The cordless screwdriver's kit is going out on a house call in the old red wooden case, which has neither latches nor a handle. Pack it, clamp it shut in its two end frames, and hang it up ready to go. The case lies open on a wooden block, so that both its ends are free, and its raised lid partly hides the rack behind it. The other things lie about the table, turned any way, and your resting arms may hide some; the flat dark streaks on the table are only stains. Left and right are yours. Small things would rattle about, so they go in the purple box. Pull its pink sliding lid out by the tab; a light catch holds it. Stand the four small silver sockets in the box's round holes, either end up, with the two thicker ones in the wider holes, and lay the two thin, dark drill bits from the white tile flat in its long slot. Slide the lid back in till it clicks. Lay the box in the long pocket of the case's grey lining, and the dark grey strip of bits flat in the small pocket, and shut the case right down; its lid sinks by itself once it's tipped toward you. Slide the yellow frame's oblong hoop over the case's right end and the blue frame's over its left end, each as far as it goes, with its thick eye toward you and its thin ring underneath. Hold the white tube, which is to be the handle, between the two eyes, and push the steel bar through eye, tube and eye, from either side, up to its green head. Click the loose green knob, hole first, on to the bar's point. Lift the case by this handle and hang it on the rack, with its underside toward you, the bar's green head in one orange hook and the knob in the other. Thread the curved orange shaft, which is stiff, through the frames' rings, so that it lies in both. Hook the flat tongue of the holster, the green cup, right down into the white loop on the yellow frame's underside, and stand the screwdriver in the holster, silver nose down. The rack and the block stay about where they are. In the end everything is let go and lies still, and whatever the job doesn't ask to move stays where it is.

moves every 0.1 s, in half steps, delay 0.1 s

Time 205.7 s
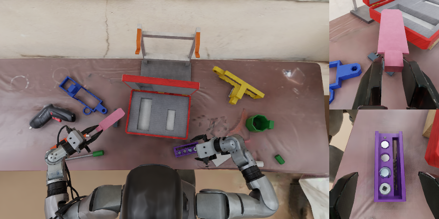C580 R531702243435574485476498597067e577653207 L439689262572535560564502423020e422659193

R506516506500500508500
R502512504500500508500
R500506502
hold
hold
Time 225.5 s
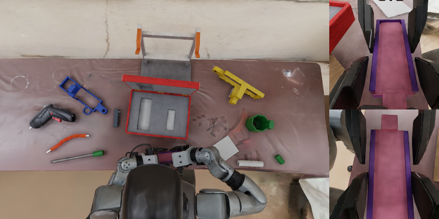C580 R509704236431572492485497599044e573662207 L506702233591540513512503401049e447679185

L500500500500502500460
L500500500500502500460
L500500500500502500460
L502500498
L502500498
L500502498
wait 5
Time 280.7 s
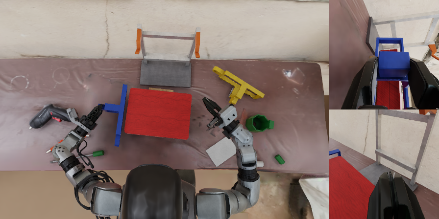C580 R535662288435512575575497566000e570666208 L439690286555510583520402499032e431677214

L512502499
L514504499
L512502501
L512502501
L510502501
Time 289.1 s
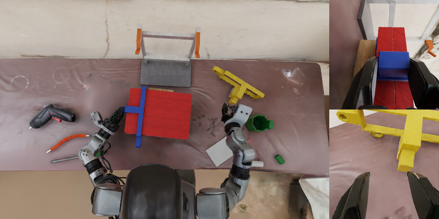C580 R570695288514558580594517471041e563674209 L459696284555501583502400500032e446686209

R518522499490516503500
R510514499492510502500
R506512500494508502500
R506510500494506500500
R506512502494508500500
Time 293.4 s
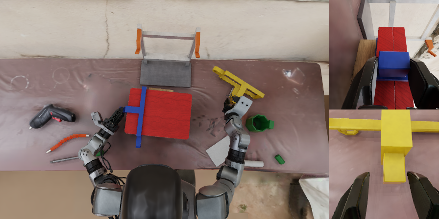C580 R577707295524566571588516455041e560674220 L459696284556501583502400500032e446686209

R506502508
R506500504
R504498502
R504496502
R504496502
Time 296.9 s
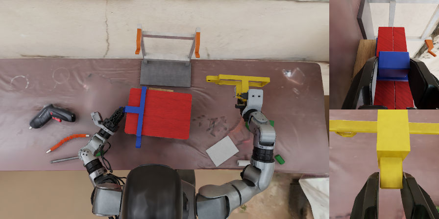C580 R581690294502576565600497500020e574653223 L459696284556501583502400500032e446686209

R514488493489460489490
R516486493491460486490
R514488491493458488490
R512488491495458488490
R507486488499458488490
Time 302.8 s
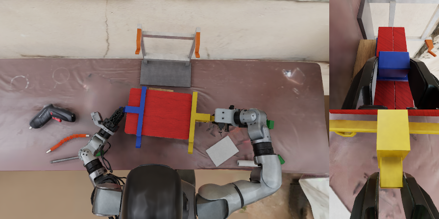C580 R551694274444583506508498600020e576646224 L459696284556501583502400500032e446686209

R486508503498498502490
R484510503498498506490
R486512503498498508490e496500508
R490508501e498494506
R488506499500500508490
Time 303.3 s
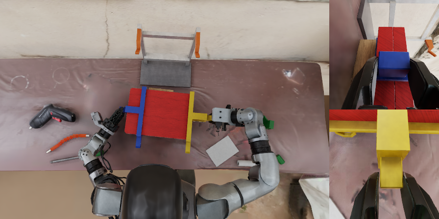C580 R548696275442581505508499600020e575647226 L459696284556501583502400500032e446686209

R486508497501500510490
R488506499500500508490
R486508501500498508490
R484508501501498510490
R486508501500498508490
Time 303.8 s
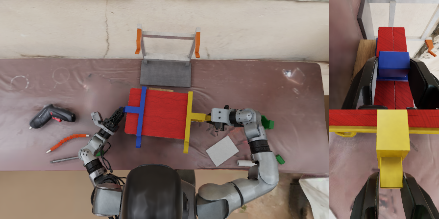C580 R546697275437578506508499600020e575647226 L459696284556501583502400500032e446686209

R488506499500500508490
R486508499501500510490
R488506499501498510490
R486506501501498510490
R486506501501498512490
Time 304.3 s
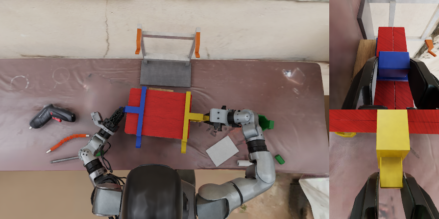C580 R543699275433574506508498600020e574650226 L459696284556501583502400500032e446686209

R488504501501498510490
R492502500
hold
R496500498
R496500498
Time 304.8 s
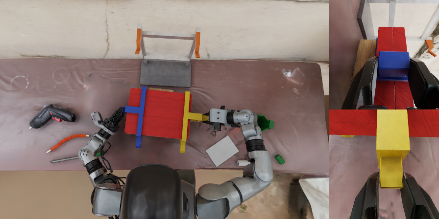C580 R542700275430571507508498600020e573652227 L459696284556501583502400500032e446686209

R496500500
R496500498
R496500498
R496498500
R496498500
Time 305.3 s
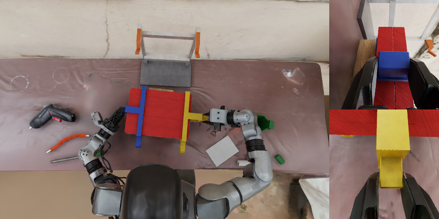C580 R542700275429570506507498600020e573652227 L459696284556501583502400500032e446686209

R496498500
R496498500
R496498500
R496498500
R496498500
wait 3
R484500501
R472500500
R464502500
R466502500
R476502499
R480504499
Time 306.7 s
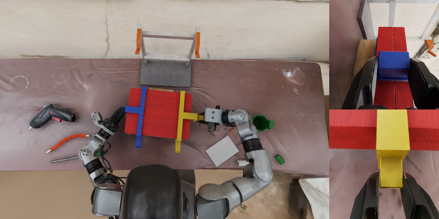C580 R537699275429570506508499600020e573652227 L459696284556501583502400500032e446686209

R482504501
R482502501
R484502499
R484502499
R484502499
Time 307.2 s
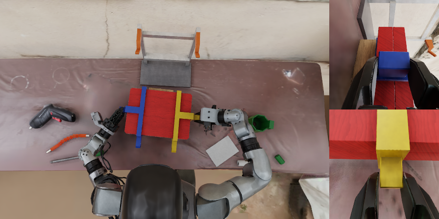C580 R533699276429570506508499600020e573652228 L459696284556501583502400500032e446686209

R488504501
R490502499
R492502498
R490502499
R490502499
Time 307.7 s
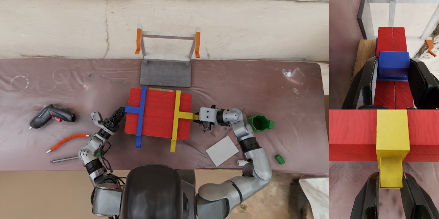C580 R533699276430571506508499600020e573652228 L459696284556501583502400500032e446686209

R490502499
R490502499
R490502499
R492502498
R492502498
R492502498502498502518 L500500500500502500518
R492502498502498502518 L500500500500502500518
R492502498500498502515 L500502500500500500516
R504504498 L486498507502494502500
R504504498 L486498509502494502500
R506504498 L488498507
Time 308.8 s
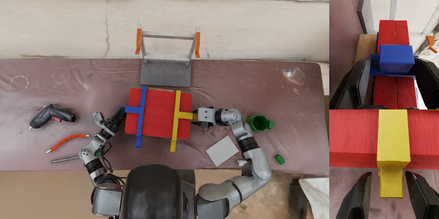C580 R530699276428569507507497600036e573652228 L461696283559502581501400501048e446686209

R506506498 L488498507
R506506498 L488498507
R506506498 L488498507
R522488493496502496500 L479496485500496502500
R537472488494500496500 L470494464498496502500
R549462479494500494500 L459488450498496506500
R553462473494502494500 L455484450501494512500
R558482457493504484500 L456488464499494522500
R555498447495504476500 L457490478500492530500
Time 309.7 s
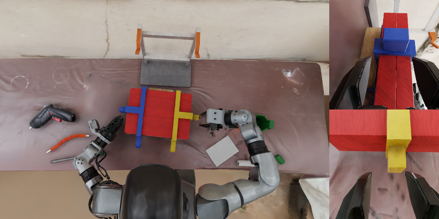C580 R540694272432573504507501600036e576646224 L457696274559507581506400505048e444684202

R545508451497504476500 L461490490502492530500
R545508453498504472500 L457494490502490534500
R551510449498504466500 L453498487500488536500
R544506459498502472500 L455500491500488532500
R540508460498500470500 L451498491500488534500
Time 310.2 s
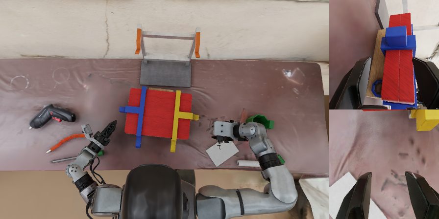C580 R552695260449586503511503599036e578633216 L452696269555521581528404506048e442682197

R546512457498500466500 L445498487498486540500
R557518447496500456500 L437500482499484546500
R557522445495498454500 L437500482499482548500
R559526447495498452505 L433500482499480548500
R559528447495498452505 L433500482499480548500
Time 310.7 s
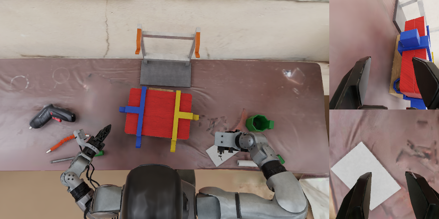C580 R560696251474596503510500600037e575621214 L444697265541537583553416511048e441680191

R561530446495496452505 L431500482499478546500
R567528446495496450500 L429502480499476546500
R571528446495496450500 L427502478499472546500
R575526448495496448500 L427502478499472546500
R581522449495496446500 L425500478498470544495
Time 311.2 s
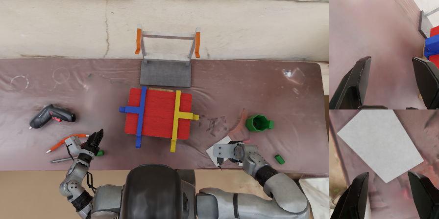C580 R571701241506600501506499600043e574617214 L433699260517550585574436522048e444678185

R581520449495494448500 L425502476496468542495
R587514451497494448500 L422504474496464540492
R587512453497494450500 L424504472494464540494
R578506460498494456500 L426502472492462537491
R566504466498494464500 L428502470492462535494
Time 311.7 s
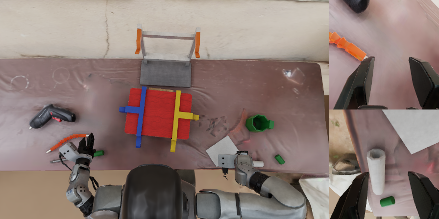C580 R586706232538593500503499600043e577624213 L421702255485554583580458542039e451678182

R545500475497496476500 L428502470492458531492
R527498482495498486500 L430498472492458529494
R517496485496500492500 L432494472489456525500
R513498483496500494500 L434494468489456523500
R513498483496500494500 L436492466489454519500
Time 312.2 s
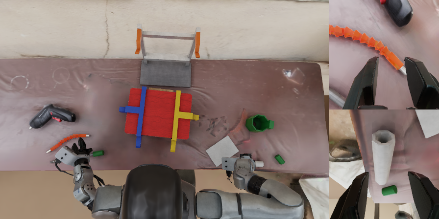C580 R591706230548588501500498600043e578627211 L410704251454556569570474567030e456681184

R511500483494500494500 L436490464487452517500
R511500481494502496500 L440488463487452513500
R511500483494500496500 L446490459486452509500
R511500483494500496500 L449492457486452505500
R509500483494500496500 L453492457486452501500
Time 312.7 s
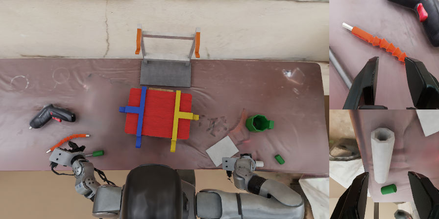C580 R591706230548588502500498600043e578627211 L400704246432557545546486588030e458685192

R511500483496500496500 L459494456488452499500
R511500483496502496500 L461496454488452497500
R511500483496502496500 L469498454488452495500
R509500483494502496500 L475500455490454493500
R509500485494500496500 L484500465494468494500
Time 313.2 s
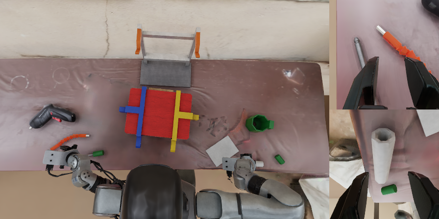C580 R591706230548588502500498600043e578627211 L394704239424563516515493599030e456687202

R509500485496500494500 L488502467494472494500
R509500485496500496500 L492502470494472494500
R511500487496500494500 L495500474496472494500
R511500485494500496500 L493498476496478496500
R511500485496500496500 L495498478498482496500
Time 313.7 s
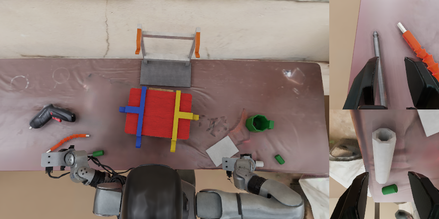C580 R591706230548588501501499600043e578627211 L393705234427568498496498600030e456688208

R511498487496500496500 L497500480498482496500e506500528
R509500485496500496500 L501502482498480496500e508500534
R509500483494500496500 L501502476496478496500
R509500485496500496500 L497498476496484498500
R509500483496500496500 L495496486498490500500
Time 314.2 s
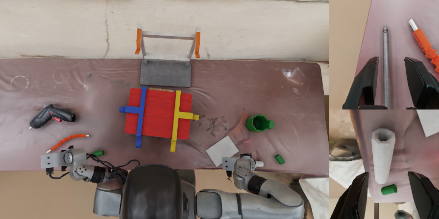C580 R591706230548588501500498600043e578627211 L394706232431572489485501599030e457688214

R509500483494500496500 L494496492
R511500483494500496500 L494496496
R511500483494502494500 L494496496
R511500483496502494500 L494496496
R511498485496500494500 L494496496
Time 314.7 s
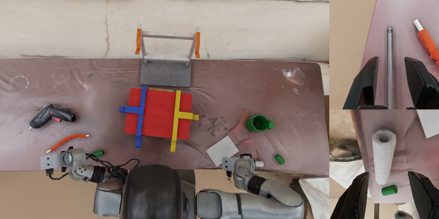C580 R591706230548588501500499600043e578627211 L394706231432572487484502599030e457688214

R511498487496498496500 L494496496
R511498487496498496500 L494496496
R509500483494500496500 L496496496
R511500483494502494500 L496498496
R511500483494502496500
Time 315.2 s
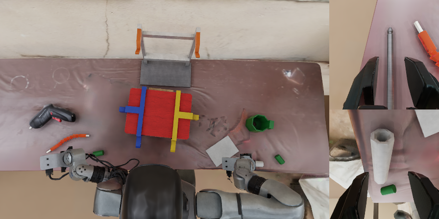C580 R591706230548588501500498600043e578627211 L394706231431572487483501598030e457688214

R511498485496500496500
R511498487
R509500485496500496500
R509500485496500496500
R509500485496500496500
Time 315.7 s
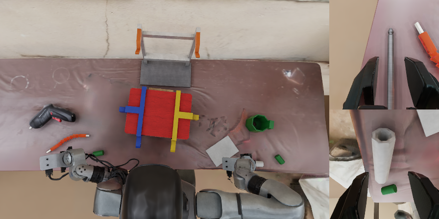C580 R591706230548588501500498600043e578627211 L393705230431571487482501598030e457688214

R509500483496502496500
R509500483494502496500
R511500483494502494500
R511500485496500496500
R511500487
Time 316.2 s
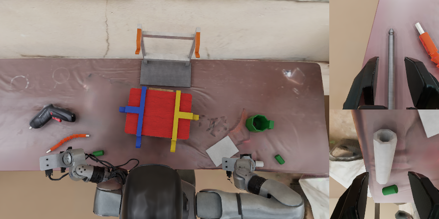C580 R591706230548588501501499600043e578627211 L393705230431571486482501598030e457688214

R511500487496500496500
R509500485494502496500
R509500485494500496500
R509500485496500496500
R509500485
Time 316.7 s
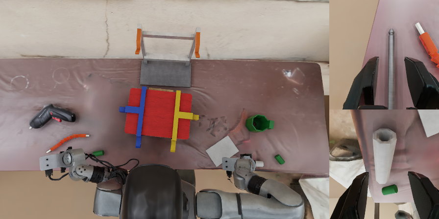C580 R591706230548588501500499600043e578627211 L393705230431571486482501598030e457688214

R511500485496500494500
R511500485496502494500
R511500485496500494500
R511498485496500496500
R509498485
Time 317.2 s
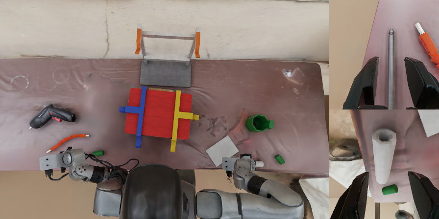C580 R592706230548588501501498600043e578627211 L393705230431571486482501598030e457688214

R509500483494500496500
R507502484494500496500
R509502483494500496500
R509500487
R511500487
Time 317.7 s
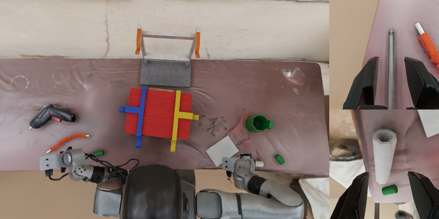C580 R591706230548588501500499600043e578627211 L393705230431571486482501598030e457688214

R511498487
R511498487
R509500487
R509500485
R509500487
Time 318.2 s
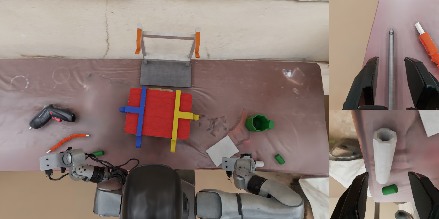C580 R591706230548588501500499600043e578627211 L393705230431571486482501598030e457688214

R511498487
R511498487
R511498487
R509500485
R509500485
R509500485
R521512485498500496507
R531520482498500496507
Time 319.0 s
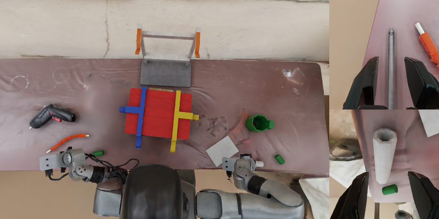C580 R591706230548588501500499600044e578627211 L393705230431571486482501598030e457688214

R531520480496500494500
R527520480494500494500
R525518483496498494500
R525518485496498496500
R521510485496498496500
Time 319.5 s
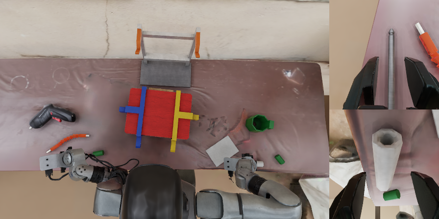C580 R595710229548588502501498600049e579631210 L393705230431571486482501598030e457688214

R517512483494498496500
R517512483494498494500
R519514483494498494500
R521514483494498494500
R519508483494500494500
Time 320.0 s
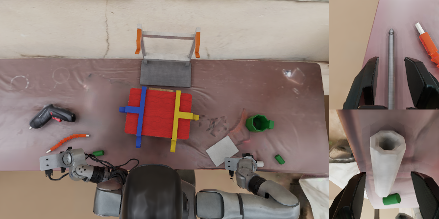C580 R597713230548588502500497600049e579633209 L393705230431571486482501598030e457688214

R515504485494500496500
R513500483494498496500
R511500483494498496500
R511500483496500494500
R511498483496500494500
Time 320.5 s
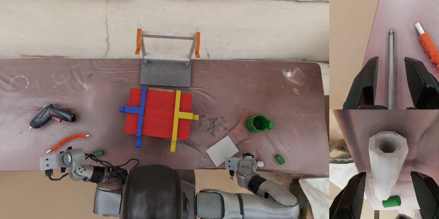C580 R597714230548588502500498600049e579634209 L393705230431571486482501598030e457688214

R513498483496500494500
R513498483494498494500
R511498483494498494500
R513498483494498494500
R511498483494498496500
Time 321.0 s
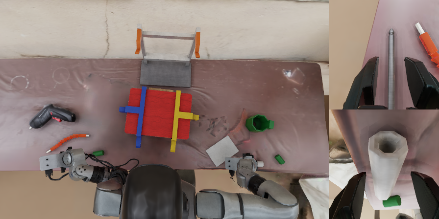C580 R597714230548588502500498600049e579634209 L393705230431571486482501598030e457688214

R511498483496500496500
R511498483496500496500
R513500483496500494500
R511498483494500494500
R513498483494500494500
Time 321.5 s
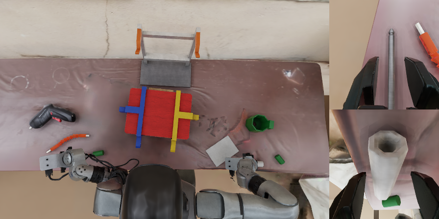C580 R597714230548588502500497600049e579634209 L393705230431571486482501598030e457688214

R513498481494500494500
R513498483496500494500
R511498483496500496500
R513498483494500494500
R511500481494500496500
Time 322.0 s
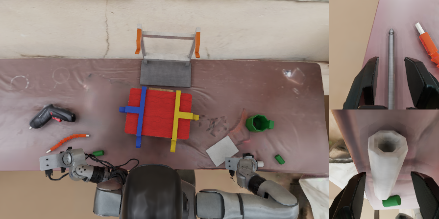C580 R597714230548588502500497600049e579634209 L393705230431571486482501598030e457688214

R511500483494498496500
R511500481494498496500
R511498483496500494500
R513498481496500494500
R513498481496500494500
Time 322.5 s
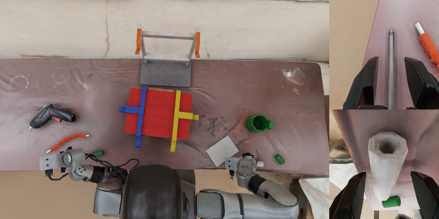C580 R597714230548588502500498600049e579634209 L393705230431571486482501598030e457688214

R511500481494500496500
R511498483494500496500
R511498481494500496500
R511498483494500494500
R511498483494500494500
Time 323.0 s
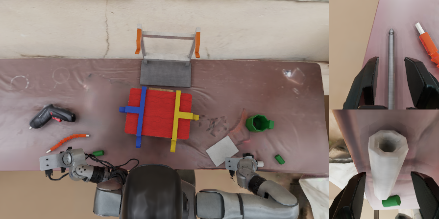C580 R597714230548588502500497600049e579634209 L393705230431571486482501598030e457688214

R513498483494500494500
R511498483496500496500
R511500483496500496500
R511500483494500496460
R511498483494500494460
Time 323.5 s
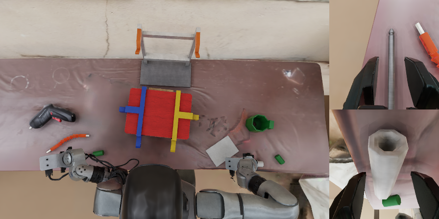C580 R597714230548588502500497600043e579634209 L393705230431571486482501598030e457688214

R511500483494498496464
R511500481496500496477
R511500481496500496476
R511500483494500496476
R511498483494500494490
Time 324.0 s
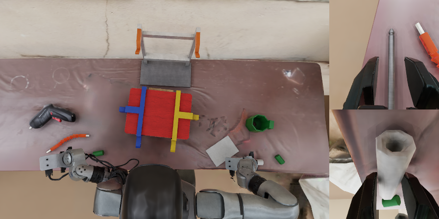C580 R597714230548588502500497600024e579634209 L393705230431571486482501598030e457688214

R511498483494500494490
R511500481496500496490
R511500483496500496490
R511500483494500496490
R511498483494500494490
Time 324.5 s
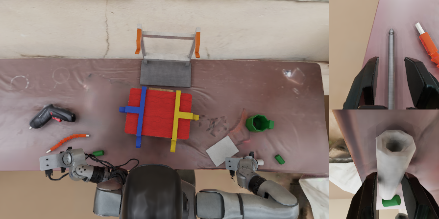C580 R598714230548588502500497600024e579634209 L393705230431571486482501598030e457688214

R509500483496500496490
R509500481496500496490
R511500481494500496490
R511498483494500496490
R511498483494500494490
